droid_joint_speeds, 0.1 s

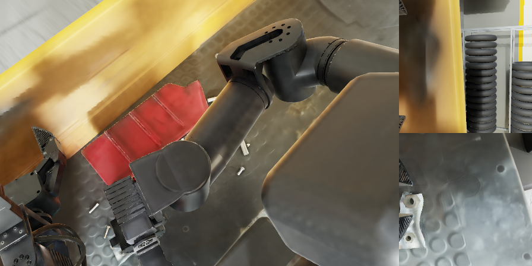R joints -66 -3 96 -105 30 27 86, 254 163 39, 2 9 -100, 26 96 10, 32. L joints 2 9 13 -157 22 75 -1, 485 225 270, 95 -16 -28, -16 -99 2, 103. Camera 117 129 789, 29 -27 -92, -67 -74 0

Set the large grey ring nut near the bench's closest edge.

[-0.11, -0.16, -0.06, -0.11, -0.03, 0.05, 0.14, 0.44, 0.00, 0.00, 0.00, 0.00, 0.00, 0.00, 0.00, 0.00]
